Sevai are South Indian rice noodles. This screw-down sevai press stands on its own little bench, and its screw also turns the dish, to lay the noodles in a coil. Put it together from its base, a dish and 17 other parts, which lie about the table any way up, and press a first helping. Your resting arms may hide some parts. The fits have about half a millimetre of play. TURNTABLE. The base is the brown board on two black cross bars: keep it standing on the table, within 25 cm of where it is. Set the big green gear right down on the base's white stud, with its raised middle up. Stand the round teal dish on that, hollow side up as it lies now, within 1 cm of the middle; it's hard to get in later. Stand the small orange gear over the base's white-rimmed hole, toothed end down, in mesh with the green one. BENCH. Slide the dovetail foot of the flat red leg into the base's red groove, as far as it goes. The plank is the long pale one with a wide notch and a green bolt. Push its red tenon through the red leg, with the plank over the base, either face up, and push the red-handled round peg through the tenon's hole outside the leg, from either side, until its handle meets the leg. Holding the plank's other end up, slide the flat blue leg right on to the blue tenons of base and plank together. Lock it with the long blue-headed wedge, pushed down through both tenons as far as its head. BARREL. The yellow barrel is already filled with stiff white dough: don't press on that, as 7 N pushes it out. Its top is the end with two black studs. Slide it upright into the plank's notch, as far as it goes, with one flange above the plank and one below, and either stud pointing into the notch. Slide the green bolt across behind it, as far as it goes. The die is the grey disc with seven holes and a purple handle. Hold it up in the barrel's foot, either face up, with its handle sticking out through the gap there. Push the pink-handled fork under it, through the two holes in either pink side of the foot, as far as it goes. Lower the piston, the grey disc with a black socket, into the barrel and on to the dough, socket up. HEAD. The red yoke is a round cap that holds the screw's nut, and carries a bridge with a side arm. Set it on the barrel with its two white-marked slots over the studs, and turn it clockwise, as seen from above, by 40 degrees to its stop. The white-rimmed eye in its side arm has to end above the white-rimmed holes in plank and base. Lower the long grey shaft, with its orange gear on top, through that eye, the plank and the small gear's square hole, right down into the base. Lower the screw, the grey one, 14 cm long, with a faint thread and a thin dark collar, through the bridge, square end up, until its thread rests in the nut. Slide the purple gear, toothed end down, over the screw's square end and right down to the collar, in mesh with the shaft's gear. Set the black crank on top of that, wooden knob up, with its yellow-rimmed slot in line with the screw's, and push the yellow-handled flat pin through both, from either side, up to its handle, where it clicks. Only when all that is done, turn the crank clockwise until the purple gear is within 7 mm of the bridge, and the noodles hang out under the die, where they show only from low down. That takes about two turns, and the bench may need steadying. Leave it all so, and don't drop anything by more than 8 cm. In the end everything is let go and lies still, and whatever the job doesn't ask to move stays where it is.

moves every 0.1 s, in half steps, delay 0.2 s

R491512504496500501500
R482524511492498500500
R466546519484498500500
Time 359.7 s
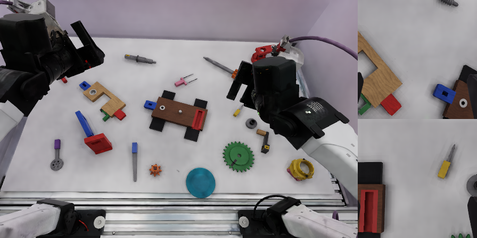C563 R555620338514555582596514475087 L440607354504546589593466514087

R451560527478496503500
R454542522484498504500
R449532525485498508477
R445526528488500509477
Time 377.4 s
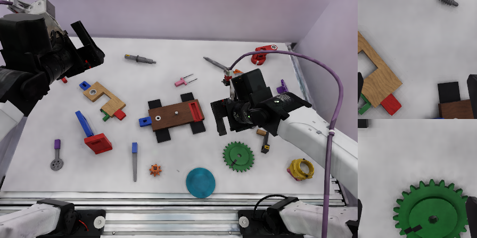C563 R548649323488588545595498530084 L440607354504546589593466514087

R550554403472492497500
R542556411472490497500
R532554420472490497500
R523548433475490498500
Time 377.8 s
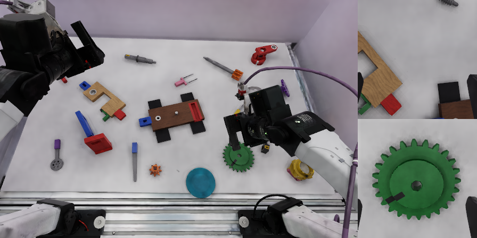C563 R557651312489590543595497530084 L440607354504546589593466514087

R512552448477492499500
R504554460477492499500
R500558467477494499500
R498554476481494498500
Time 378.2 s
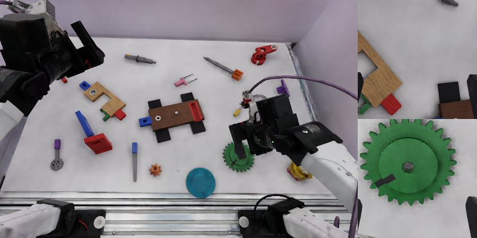C563 R561653307489591541595497531084 L440607354504546589593466514087

R495554481482494500500
R496556483484494500500
R496554483484494500500
R497550480484494500500
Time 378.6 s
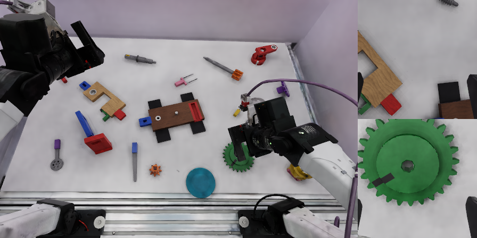C563 R561656306490591539595497531084 L440607354504546589593466514087

R497542478484494500500
R497538478484494500500
R498538476484494500500
R498538474484494500500
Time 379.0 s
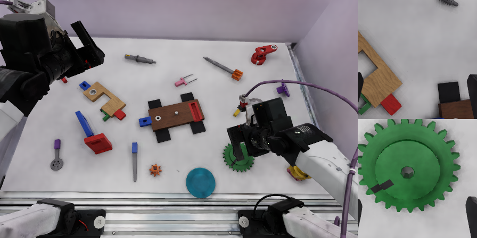C563 R561658307490591539595497532084 L440607354504546589593466514087

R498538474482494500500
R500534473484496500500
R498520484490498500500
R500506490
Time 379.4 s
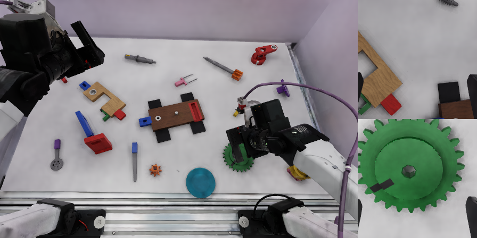C563 R561661306489593535594498533084 L440607354504546589593466514087

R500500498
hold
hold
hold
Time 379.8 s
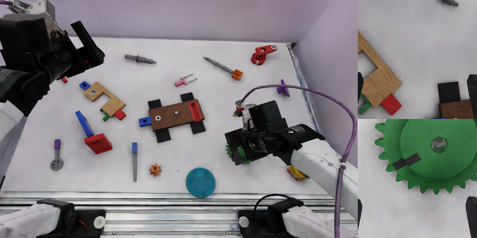C563 R560663304489594532594500534084 L440607354504546589593466514087

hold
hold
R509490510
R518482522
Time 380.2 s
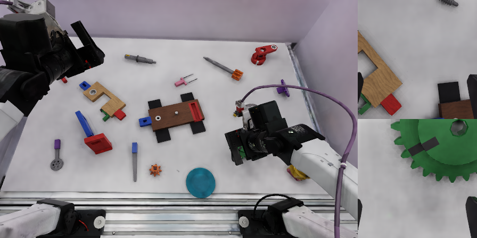C563 R560663304489594532594500534084 L440607354504546589593466514087

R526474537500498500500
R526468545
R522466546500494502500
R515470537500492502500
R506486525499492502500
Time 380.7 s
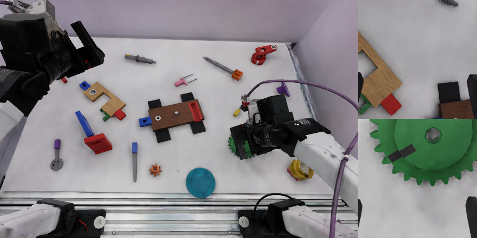C563 R565661309490594533595499532084 L440607354504546589593466514087

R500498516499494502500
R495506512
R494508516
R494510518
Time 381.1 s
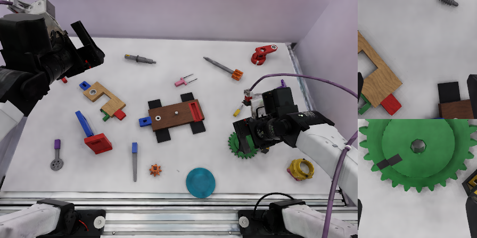C563 R566660312489594531594500534084 L440607354504546589593466514087

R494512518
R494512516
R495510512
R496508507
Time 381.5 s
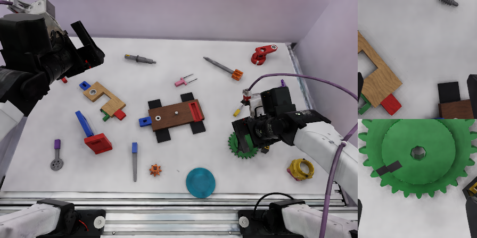C563 R566662313488594531594500534084 L440607354504546589593466514087

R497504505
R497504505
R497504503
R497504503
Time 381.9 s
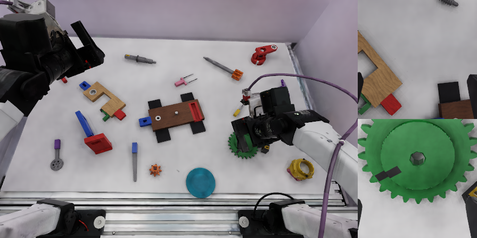C563 R566662314488594532594500534084 L440607354504546589593466514087

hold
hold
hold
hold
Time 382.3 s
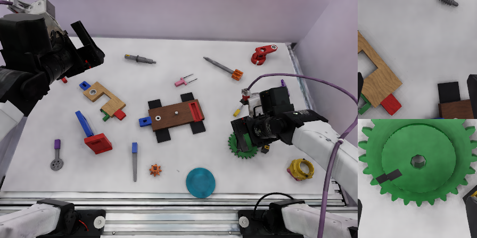C563 R566663314488594532594501534084 L440607354504546589593466514087

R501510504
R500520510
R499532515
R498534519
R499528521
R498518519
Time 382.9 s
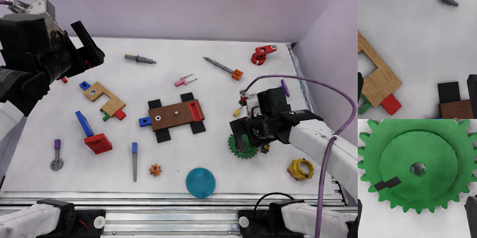C563 R565666315488594530594501535084 L440607354504546589593466514087

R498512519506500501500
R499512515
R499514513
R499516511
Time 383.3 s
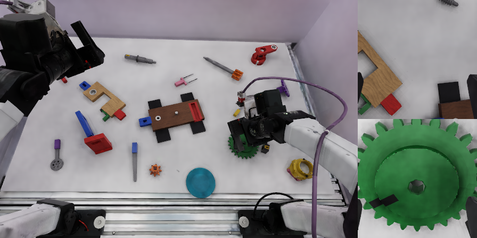C563 R565670317487594531594501535084 L440607354504546589593466514087

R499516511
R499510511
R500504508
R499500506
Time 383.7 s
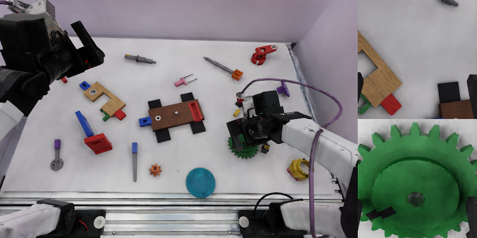C563 R565673318487594531594501535084 L440607354504546589593466514087

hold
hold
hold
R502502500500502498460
